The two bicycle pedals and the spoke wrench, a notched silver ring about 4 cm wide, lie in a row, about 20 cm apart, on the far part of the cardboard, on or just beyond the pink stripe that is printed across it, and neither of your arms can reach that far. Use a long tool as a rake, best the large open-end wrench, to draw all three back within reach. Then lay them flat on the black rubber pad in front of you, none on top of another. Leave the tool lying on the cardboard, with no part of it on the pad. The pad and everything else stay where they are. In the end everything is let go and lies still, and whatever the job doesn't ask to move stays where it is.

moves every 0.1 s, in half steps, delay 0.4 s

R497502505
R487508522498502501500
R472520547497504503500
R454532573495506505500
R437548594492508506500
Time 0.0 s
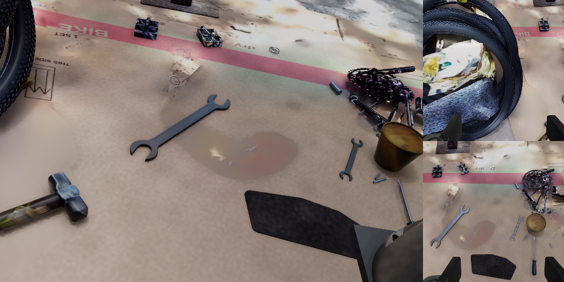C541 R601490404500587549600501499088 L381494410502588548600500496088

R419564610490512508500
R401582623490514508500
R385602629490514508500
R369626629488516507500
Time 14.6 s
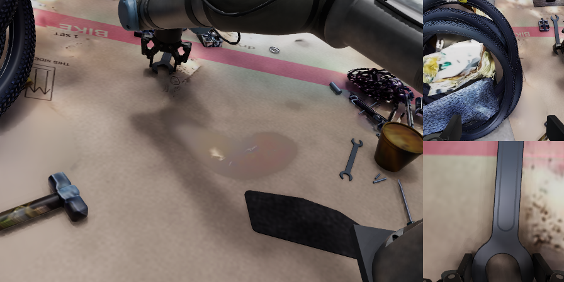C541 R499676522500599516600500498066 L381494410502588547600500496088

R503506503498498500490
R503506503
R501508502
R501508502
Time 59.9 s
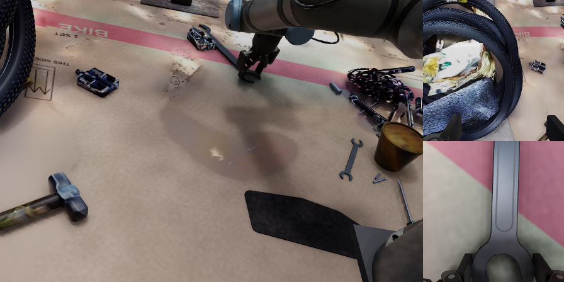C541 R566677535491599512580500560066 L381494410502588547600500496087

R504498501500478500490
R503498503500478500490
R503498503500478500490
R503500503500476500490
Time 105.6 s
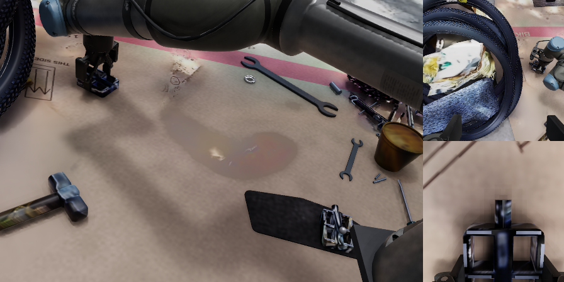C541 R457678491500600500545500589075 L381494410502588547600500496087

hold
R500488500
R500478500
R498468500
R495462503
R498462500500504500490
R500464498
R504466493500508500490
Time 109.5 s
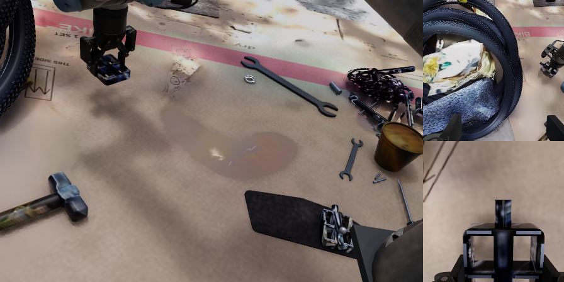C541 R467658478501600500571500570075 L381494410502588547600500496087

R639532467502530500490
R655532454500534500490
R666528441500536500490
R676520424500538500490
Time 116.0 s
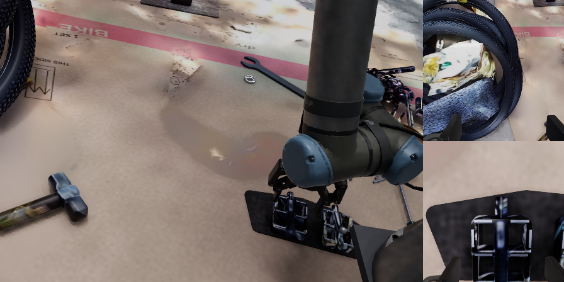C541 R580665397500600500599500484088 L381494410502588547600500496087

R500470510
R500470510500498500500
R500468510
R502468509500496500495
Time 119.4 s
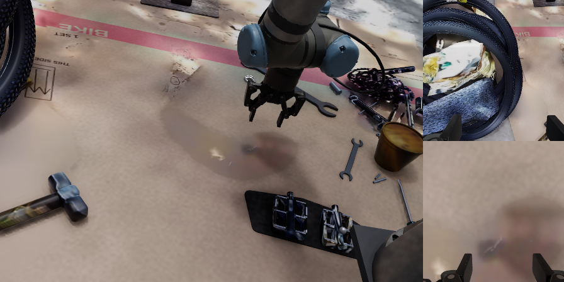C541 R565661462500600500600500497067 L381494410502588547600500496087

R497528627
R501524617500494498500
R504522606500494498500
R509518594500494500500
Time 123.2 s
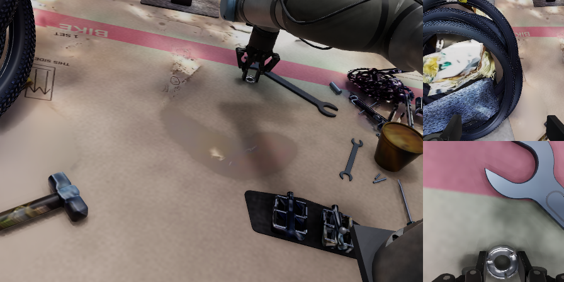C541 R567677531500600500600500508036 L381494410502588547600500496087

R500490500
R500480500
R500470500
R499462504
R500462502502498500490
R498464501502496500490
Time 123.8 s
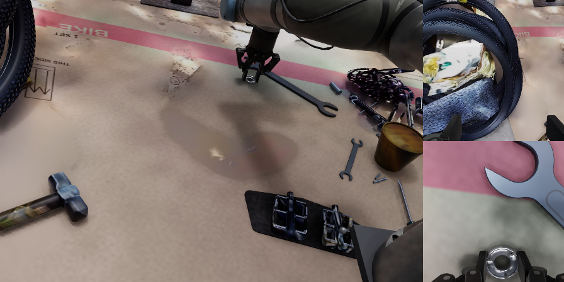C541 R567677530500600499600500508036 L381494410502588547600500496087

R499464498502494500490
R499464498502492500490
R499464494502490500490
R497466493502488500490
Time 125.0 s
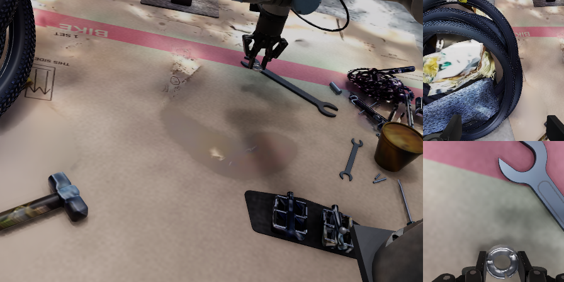C541 R568661525500600499597500523036 L381494410502588547600500496087

R497494505
R497494505
R497494505
hold
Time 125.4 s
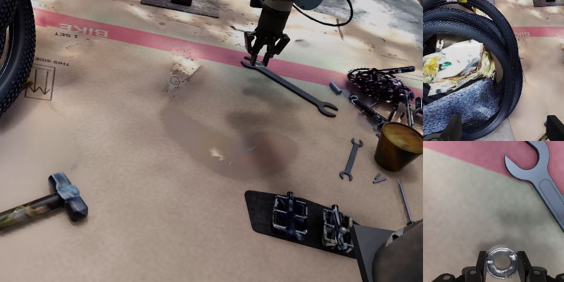C541 R568658524500600499596500527036 L381494410502588547600500496087

hold
hold
hold
R499500498
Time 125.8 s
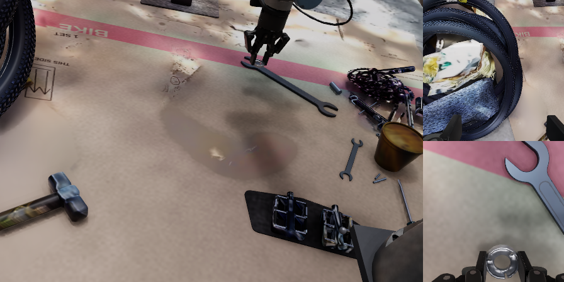C541 R568658524500600500596500527036 L381494410502588547600500496087

R492504490500498500490
R485512476500494500490
R476520462500490500490
R472524446500488500490
R467528433500486500490
R466528418500484500490
R465530403500480500490
R467526387502478500490
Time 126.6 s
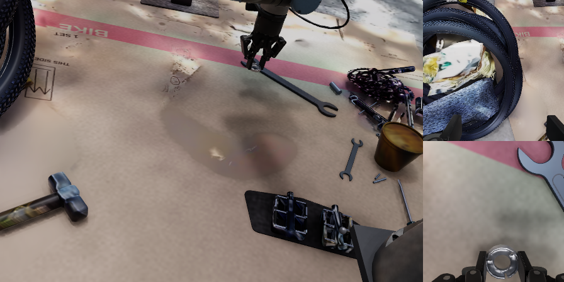C541 R564661518500600500595500532036 L381494410502588547600500496087

R470522374502478500490
R475516363500478500490
R483510354500478500490
R491504346500476500490
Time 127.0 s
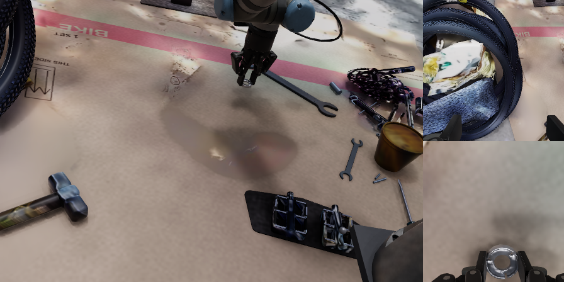C541 R558667500500600500590500543036 L381494410502588547600500496087

R499494339500476500490
R505486339500476500490
R512480343500478500490
R518474346500480500490
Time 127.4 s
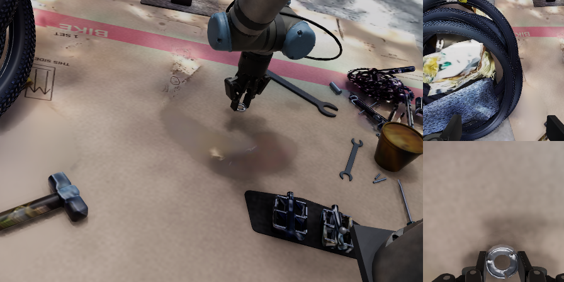C541 R554669473500600500583500556036 L381494410502588547600500496087

R524470356500480500490
R525466366502482500490
R528466383502484500490
R524468399500486500490
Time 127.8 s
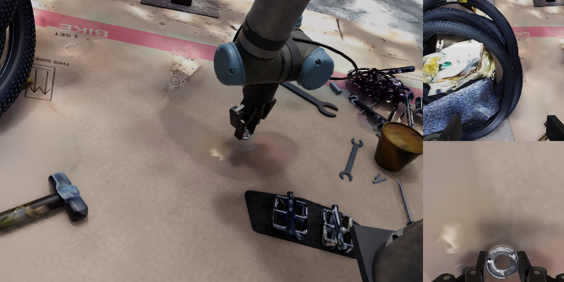C541 R556666444500600499574500567036 L381494410502588547600500496087

R523472419500488500490
R517478438500492500490
R511486463
R504494484
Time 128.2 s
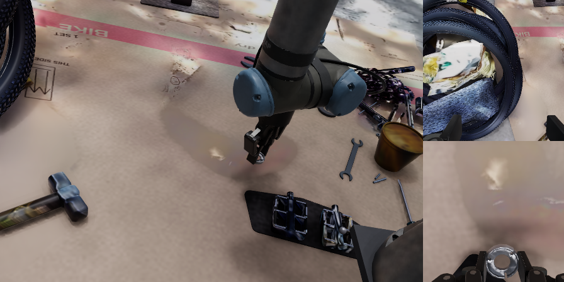C541 R561659421500600500566500575036 L381494410502588547600500496087

hold
hold
hold
hold
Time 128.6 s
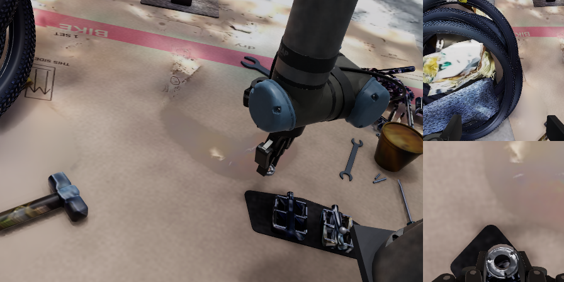C541 R563656413500600500563500577036 L381494410502588547600500496087

R501510494
R500520490
R502528484
R502528482
R504530482
R502530482
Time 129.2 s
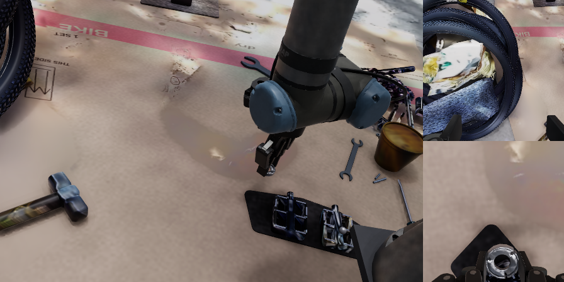C541 R563658412500600500564500577036 L381494410502588547600500496087

R501532486
R501530488
R502532492
R501532494
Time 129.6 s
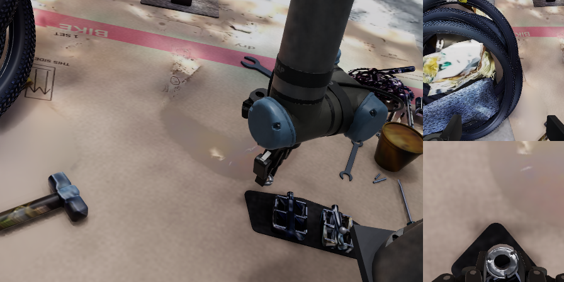C541 R563663409500600500564500577036 L381494410502588547600500496087

R501534496
R501534496
R500530498
R500528498
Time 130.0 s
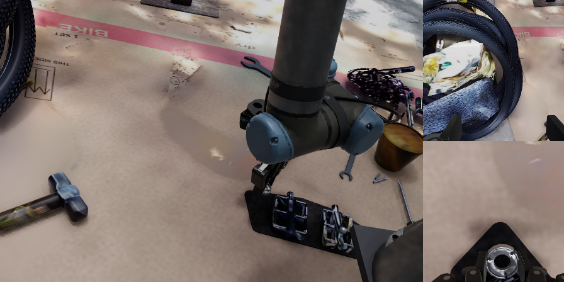C541 R563668408500600500564500577036 L381494410502588547600500496087

R500522498
R500518498
R500510498500498500523
R500506498500498500523
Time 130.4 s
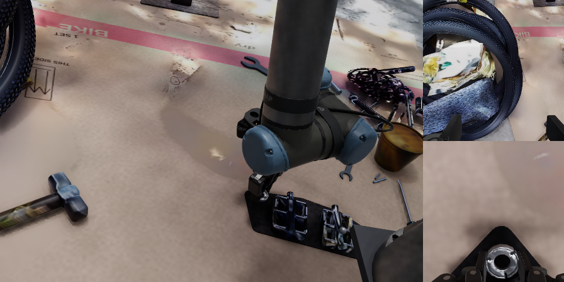C541 R563673408500600500564500577036 L381494410502588547600500496087

R502502499500498500523
R503502497498500500517
hold
hold
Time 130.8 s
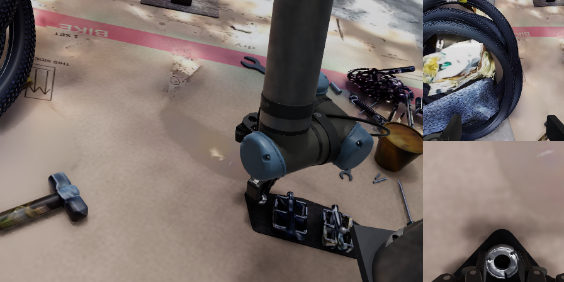C541 R563675408500600501563500578041 L381494410502588547600500496087

hold
hold
hold
hold
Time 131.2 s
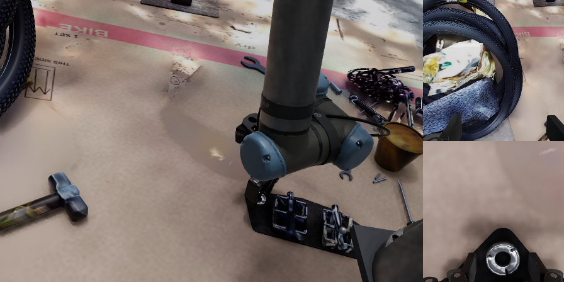C541 R564675407500600500563500578059 L381494410502588547600500496087

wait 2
R500490500
R500480500
R500472502
R500470502
R500470502500500500507
R500468500500500500507
R500470500500500500519
R500470500502500500513
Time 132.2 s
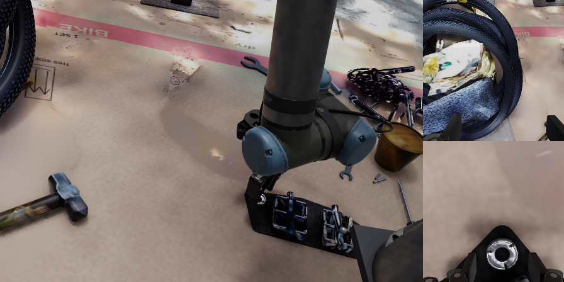C541 R564672408500600500563500578059 L381494410502588547600500496087

R498472501502500500522
R498474501500500500511
R498484501500500500510
R500492500
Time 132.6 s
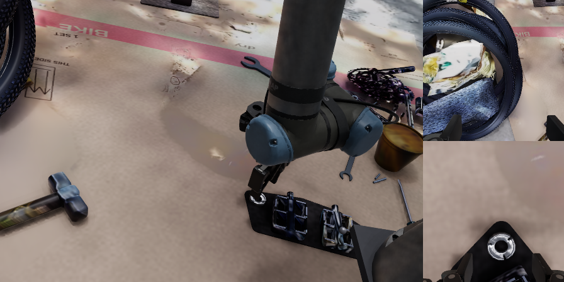C541 R564666407500600500563500578077 L381494410502588547600500496087

hold
hold
hold
hold
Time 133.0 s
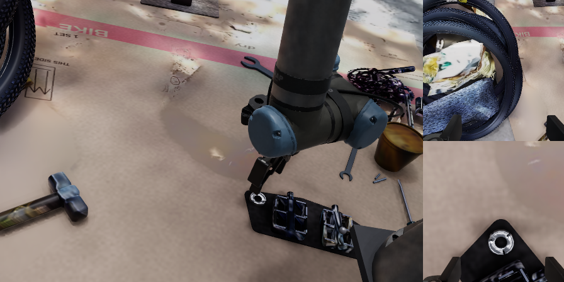C541 R564663408500600500563500578088 L381494410502588547600500496087

R506488501
R523458506
R551420504
R579386498
R596368484
R606366469
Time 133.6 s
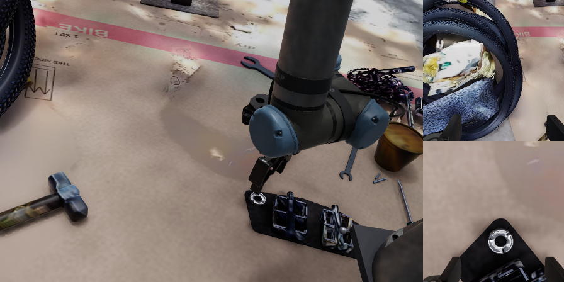C541 R565661408500600500563500578088 L381494410502588547600500496087

R604376453
R595396444
R574420448
R548452464
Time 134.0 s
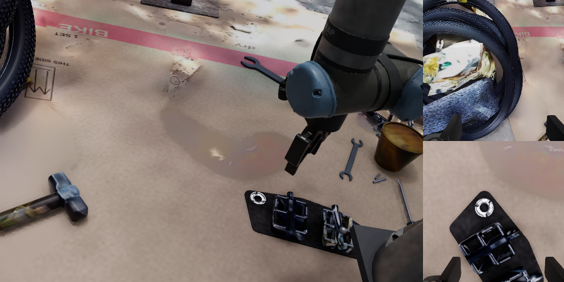C541 R581638405500600500563500578088 L381494410502588547600500496087

R521480482
R505496495
hold
hold
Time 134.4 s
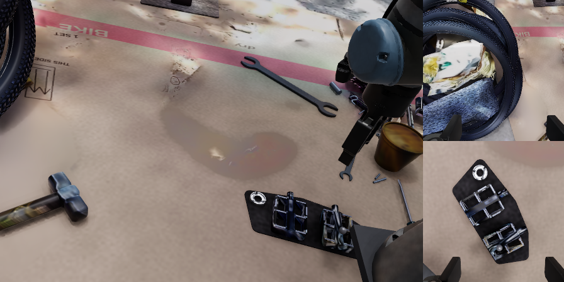C541 R596622396500600500563500578088 L381494410502588547600500496087

hold
hold
hold
hold
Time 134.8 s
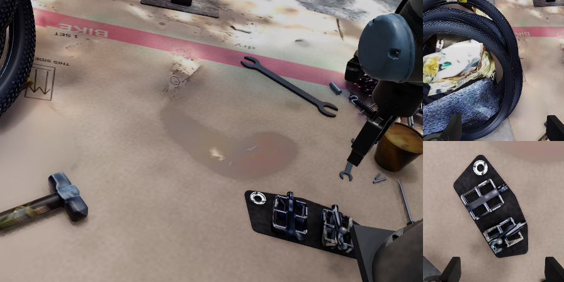C541 R597622395500600500563500578088 L381494410502588547600500496087

hold
hold
hold
hold
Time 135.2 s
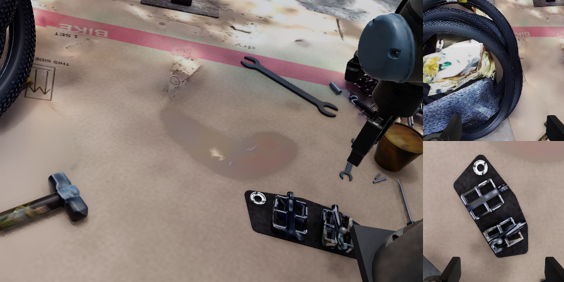C541 R597622395500600500563500578088 L381494410502588547600500496087

hold
hold
hold
hold
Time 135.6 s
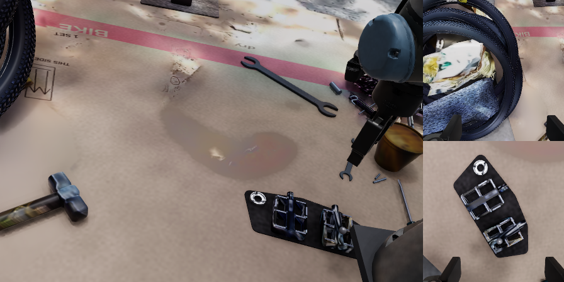C541 R597622395500600500563500578088 L381494410502588547600500496087

done
